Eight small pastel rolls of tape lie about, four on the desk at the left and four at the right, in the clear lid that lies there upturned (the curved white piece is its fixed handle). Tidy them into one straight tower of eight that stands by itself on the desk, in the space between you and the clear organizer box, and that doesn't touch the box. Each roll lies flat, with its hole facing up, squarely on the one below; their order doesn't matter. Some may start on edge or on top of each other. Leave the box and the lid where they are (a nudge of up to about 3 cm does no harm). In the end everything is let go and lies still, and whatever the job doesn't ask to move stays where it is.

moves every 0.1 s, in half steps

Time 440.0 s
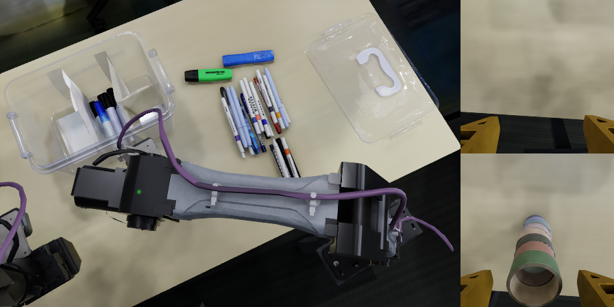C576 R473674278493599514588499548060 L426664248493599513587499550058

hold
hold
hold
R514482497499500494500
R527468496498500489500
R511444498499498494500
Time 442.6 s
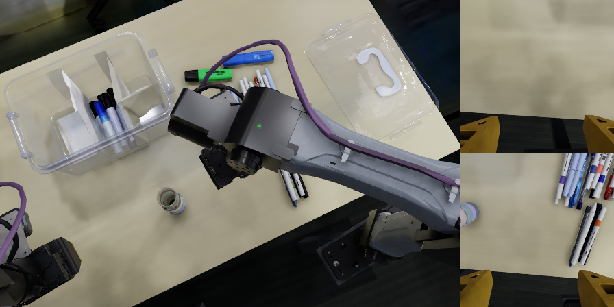C576 R504660292493599514587500549060 L426664248493599513587499550058

hold
hold
hold
hold
hold
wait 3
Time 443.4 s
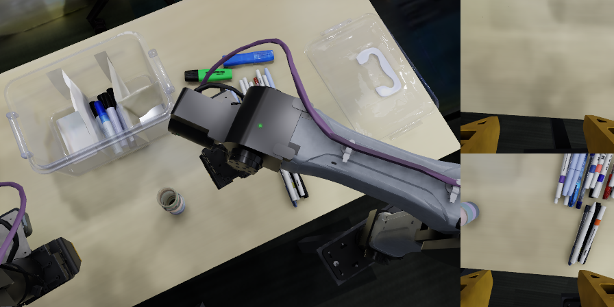C576 R504660292493599513587500549060 L426664248493599513587499550058

hold
hold
hold
hold
hold
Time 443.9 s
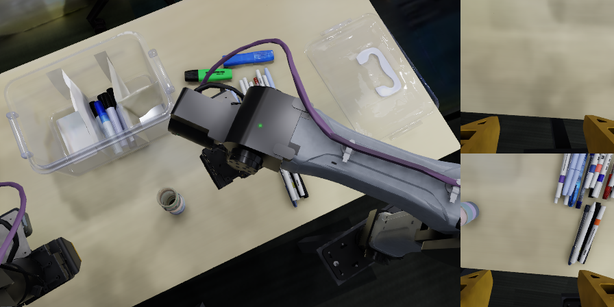C576 R504660292493599513587500549060 L426664248493599513587499550058

done
